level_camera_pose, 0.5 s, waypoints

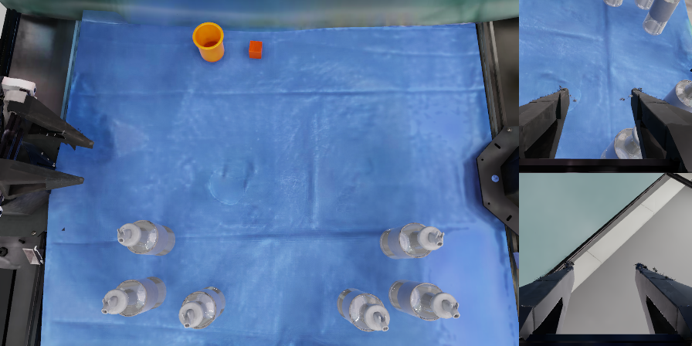R 300 228 249, -69 -43 59, -67 5 -74, 42. L -229 407 117, 88 46 -10, -1 -19 -98, 42. Camera 680, -3 97 24, 100 4 0
R575557312431457559433505426042 L443602279588546490499481402042

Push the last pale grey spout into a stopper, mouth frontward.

R574556312431456558433505426043 L443602279588546490499481402043
